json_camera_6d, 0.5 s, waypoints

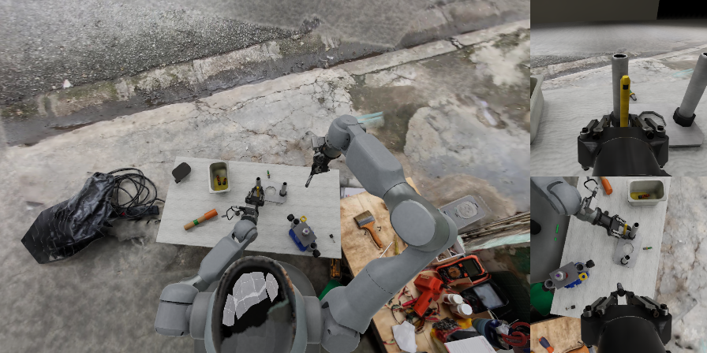R 192 -17 1094, -17 40 90, -10 -92 39, 15. L -33 59 1386, 16 -59 79, 98 18 -6, 34. Camera 1553, 1 -39 -92
{"right": {"position": [0.192, -0.017, 1.094], "rotation": [-0.981, 0.023, -0.194, -0.098, -0.916, 0.388], "gripper": 0.015}, "left": {"position": [-0.033, 0.059, 1.386], "rotation": [0.109, -0.785, -0.610, 0.981, 0.184, -0.063], "gripper": 0.034}}

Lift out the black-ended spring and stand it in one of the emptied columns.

{"right": {"position": [0.192, -0.017, 1.094], "rotation": [-0.981, 0.024, -0.193, -0.098, -0.916, 0.388], "gripper": 0.000}, "left": {"position": [-0.028, 0.061, 1.387], "rotation": [0.105, -0.787, -0.607, 0.979, 0.188, -0.075], "gripper": 0.050}}
